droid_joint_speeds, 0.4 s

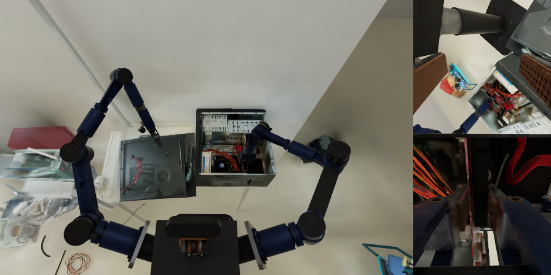R joints -4 45 -82 99 73 50, 450 -264 106, 0 1 -100, 0 -100 -1, 17. L joints -24 57 -40 33 -120 15, 384 191 483, -50 -33 -80, 68 42 -60, 74. Camera -95 -45 1366, 50 1 -86, 1 -100 -1

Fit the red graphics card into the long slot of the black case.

[-0.01, 0.00, 0.00, -0.01, -0.01, 0.00, 1.00, 0.00, 0.00, 0.00, 0.00, 0.00, 0.00, 0.00]
